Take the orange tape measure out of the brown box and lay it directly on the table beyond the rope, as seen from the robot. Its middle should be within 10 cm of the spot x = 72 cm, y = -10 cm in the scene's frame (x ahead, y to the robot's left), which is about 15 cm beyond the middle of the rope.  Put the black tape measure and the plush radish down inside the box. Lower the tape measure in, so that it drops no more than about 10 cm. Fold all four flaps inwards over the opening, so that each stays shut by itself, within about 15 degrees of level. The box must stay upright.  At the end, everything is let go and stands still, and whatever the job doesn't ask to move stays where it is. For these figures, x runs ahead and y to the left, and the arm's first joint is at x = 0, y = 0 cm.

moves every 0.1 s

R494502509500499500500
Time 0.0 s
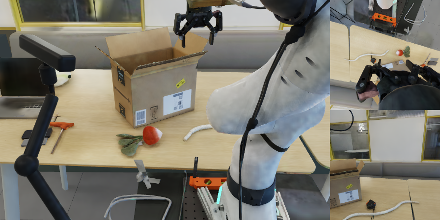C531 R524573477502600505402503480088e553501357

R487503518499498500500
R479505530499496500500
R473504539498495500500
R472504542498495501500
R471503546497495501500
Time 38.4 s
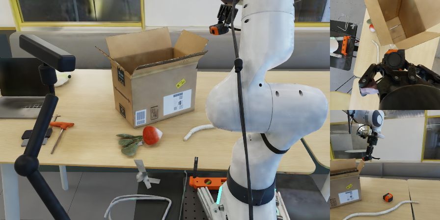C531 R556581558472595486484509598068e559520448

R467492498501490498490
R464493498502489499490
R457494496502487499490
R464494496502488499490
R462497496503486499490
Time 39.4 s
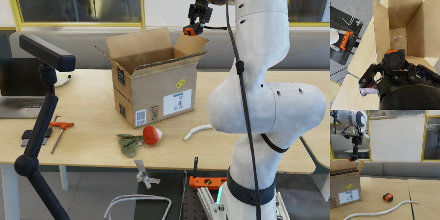C531 R529582555479596481456508590068e550520448

R463515497506483502490
R459519496507481503490
R458522496507479503490
R463520495507481503490
R464522494507480504490
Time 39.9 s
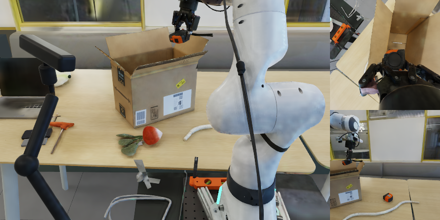C531 R514589554480596482438502578068e546520448

R464524495507480505490
R469522495506482505490
R468524495507481505490
R467527496507480505490
R469526497507482505490
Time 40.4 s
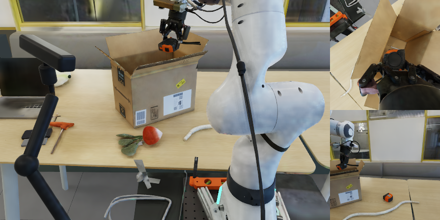C531 R502598553478596482422494562068e543520448

R467529497507482505490
R466532497507483504490
R465534497506482504490
R464536497506484504490
R464537498505486503490
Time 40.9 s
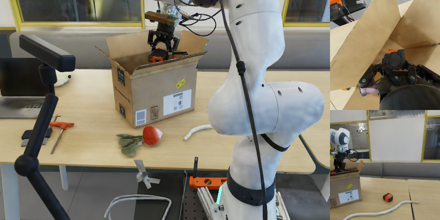C531 R490610551478596482412488545068e540522449

R465538498505487503490
R474528499504490502490
R475529499503494500490
R475531500502498499490
R472535500502500498490
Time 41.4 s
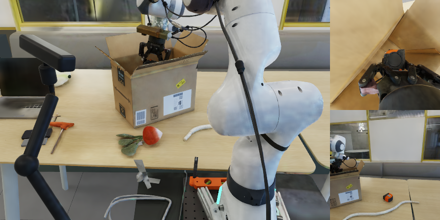C531 R481623549479596481408487538068e536527452

R476529501
R478531502499508496490
R480532502497514493490
R484531504496520491490
R486531505496522489490
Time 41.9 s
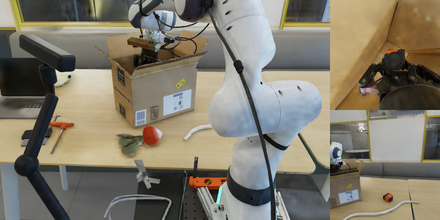C531 R475635547484596479414496551068e531533455

R488531506495523489490
R490530505495523489490
R491535504494522489490
R492540504494522489490
R492533504496516492490
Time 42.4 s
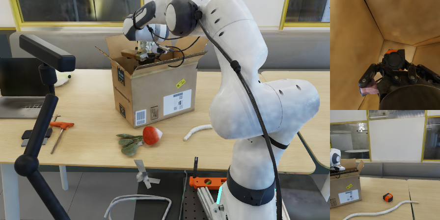C531 R474649547490596475432512573068e526543459

R493536505498511495490
R493537505499507497490
R494536505499505498490
R493535506500503499490
R493531507
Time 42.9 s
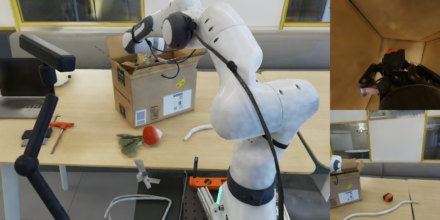C531 R474662546492595471439518577068e524553462

R492525508
R492520508
R491516508503501500490
R492511507503500500490
R492509507503500500490
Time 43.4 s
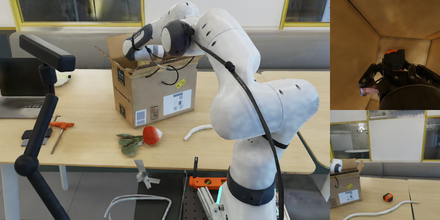C531 R474669546493595471439519577068e523558463

R492509507
R493510507
R494511507
R494510506
R494507506503500501520
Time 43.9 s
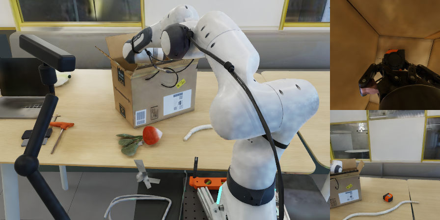C531 R474673546493595471439519577068e523561463

R493504506503500501520
R493502506503500501520
R494502505502500501513
R494502504502500501505
R494503504
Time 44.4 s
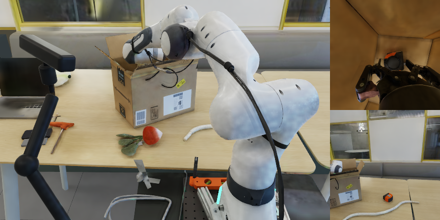C531 R473672547492596472439518577088e522561463

R494503503
R496503502
R498502501
R499501501
hold
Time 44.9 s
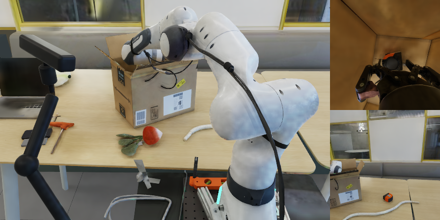C531 R472673548492596473439517578088e522562463

hold
hold
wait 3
R500487499
R500475499
R500456498
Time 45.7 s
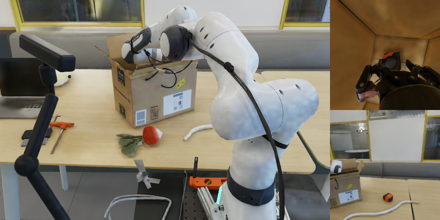C531 R471671549491596475439515578088e522560463

R501440496
R504428493
R506423490499500499500
R510421488500499499500
R513421485500499500500
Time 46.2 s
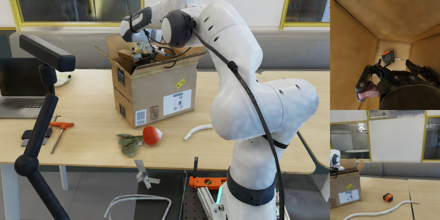C531 R470646552490597477438512578088e523549460

R516421483500498500500
R519421482501497501500
R520421481502496501500
R521421479502496501500
R521422475502497500500
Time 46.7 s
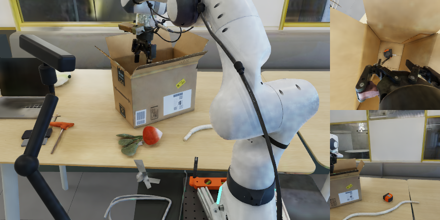C531 R473617552488598483436506577088e527533453

R521423471502498500500
R521427463503501499500
R522430457503504498500
R522438443503510495500
R522444433503515493500
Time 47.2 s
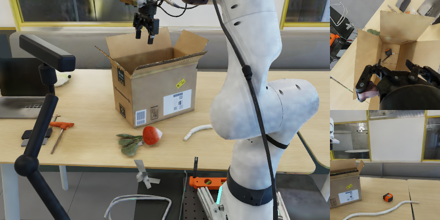C531 R476589544486598490440500580088e532516440

R520465442501512493500
R521481443502511495500
R523494445503511497500
R525501443504512498500
R522502452504510498500
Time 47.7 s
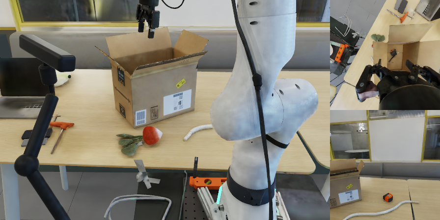C531 R479580529486599494453499588088e538504423

R523506449505508501500
R523511448505508503500
R525515443506508505500
R521514450504507504500
R521516449505506506500
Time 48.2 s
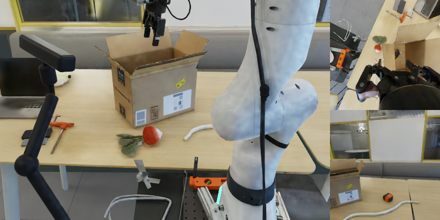C531 R485582516481598500461493592088e546497407

R521519449506505507500
R522524447506505509500
R520521454505503507500
R521522454506502507500
R521524454506501508500
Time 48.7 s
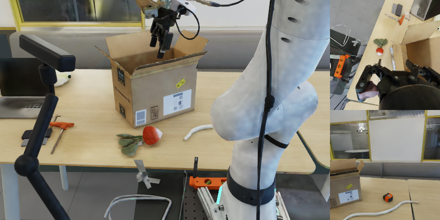C531 R489589504471596506469484594088e553495392

R521528451507501510500
R519524458506500507500
R518527458506501507500
R517530459505501507500
R517535457505502508500
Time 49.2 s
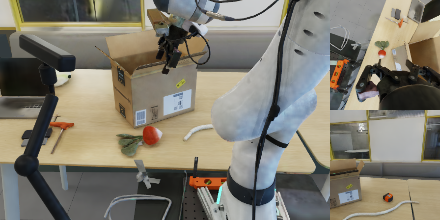C531 R494598493461591512475476594088e559495381

R515529464504501506500
R514532468503502505500
R511536471503502504500
R510542472502503505500
R509535476502502503500
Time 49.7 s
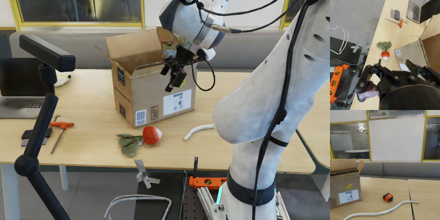C531 R497610485454587516482473595088e563496379

R507539484500502501500
R503542491498502499500
R501550496496503498500
R502543498496502497500
R499543504495502495500
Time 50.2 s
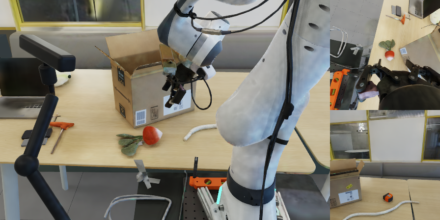C531 R497624482453587515488477597088e559495389

R495542512494502495500
R492545517493503494500
R494538515495502494500
R494541516494502494500
R494540515494502495500
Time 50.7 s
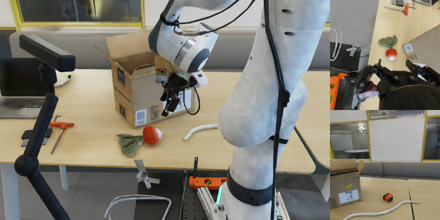C531 R495636487458590510494486599088e547496404

R493538514494502495500
R494535512494501496500
R494528508495500497500
R493523505495500498500
R493518502495500499500
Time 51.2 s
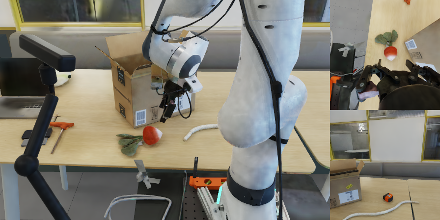C531 R494647492463593507496491600088e536501415

R493515500496500499500
R494512499496501499500
R494511498496501500500
R494511497496501500500
R494511496496500500500
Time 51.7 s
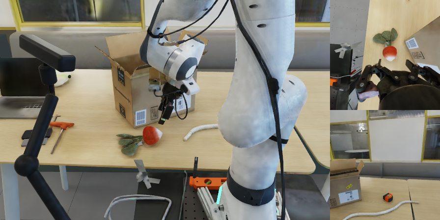C531 R493651494464593505497493600088e533503419

R495509495496500500500
R496507494496500500500
R496504493497500500500
R497502493
R497501492
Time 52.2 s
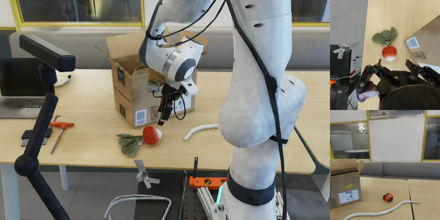C531 R492653495465593504498495600088e531504421

R497501491
R498501492
R499500494
R501500495
R502500496
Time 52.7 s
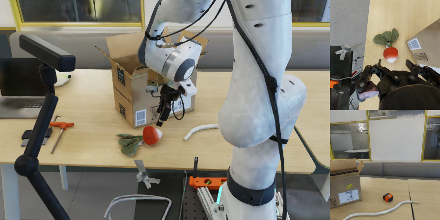C531 R491653494464593503498497600088e531504420

R503500497
R503500498
R502499499
R501498500
R501498500
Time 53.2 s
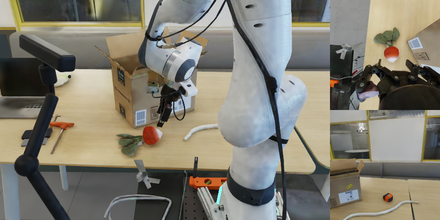C531 R491653493465594502498497600088e531504420

R500498500
R500498500
R500498499
R500498499
hold
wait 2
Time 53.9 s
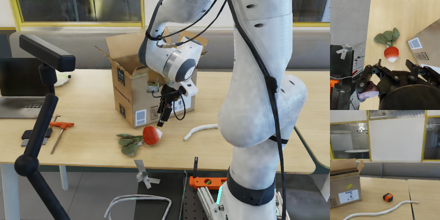C531 R491653493464593502498497600088e531504420

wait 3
R496506501502500497500
R492512501504500494500
R487522501507501488500
R482531501509502483500
R482538501509502483500
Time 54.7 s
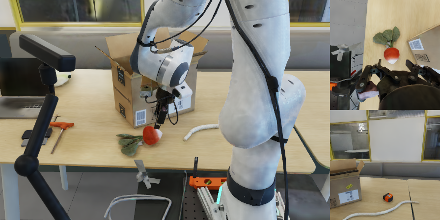C531 R488656492473596507498492600088e527506420

R482541503508502485500
R488540509506501490500
R492538515504501493500
R495536518503501496500
R495535518503502498500
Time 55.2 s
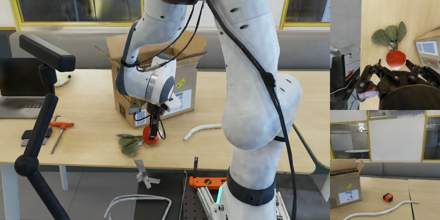C531 R484667491483598511497488599088e516513425

R494533517
R494532515
R495525513502499499460
R497520509501499499460
R498514508501499499460
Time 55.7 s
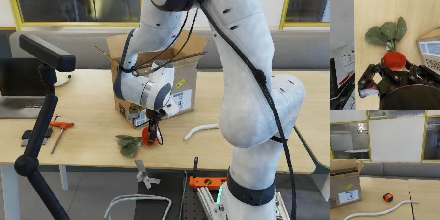C531 R483674493483598512499488599073e514518431

R498510507502499499460
R498510506502499499460
R499511506502499499460
R499510506501499499460
R500510505
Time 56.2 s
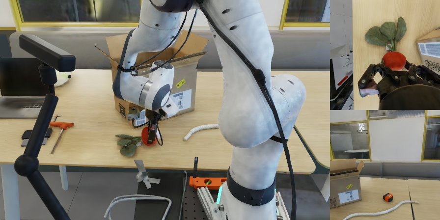C531 R482674494482598513498486599072e514518431

R500509504
R501510503
R501510503
R504502500
R506494497
R510479492
R515465486
R517453479
R516445473
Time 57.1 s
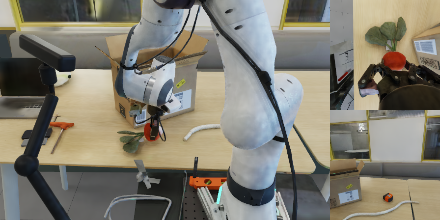C531 R486667495485598515497484599072e515514426

R511455474
R507470476497501502490
R505483480497501501490
R505492485
R504495489
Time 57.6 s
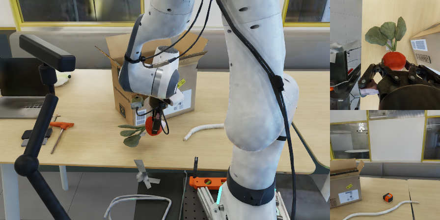C531 R487659490484598515497485599072e521507418

R503496490
R501495492
R500495495
R500496497
R500498499
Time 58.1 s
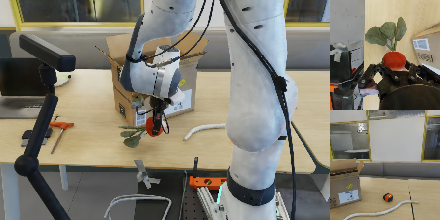C531 R488658488484598513497486599072e522506417

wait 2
R500501502
R500501502
R500501502
R499501501
R499501501
R499501501
R499501501
R499501501
R499501501
R499501501
R499501501
R500501501
R500501502
R501490499
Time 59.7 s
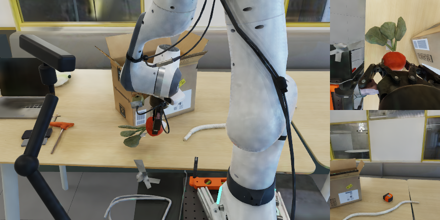C531 R488657488484598513497486599072e524505416

R503478496500499501490
R505457489499498501490
R507439481497497503490
R509425473496496504490
R510418466495496506490
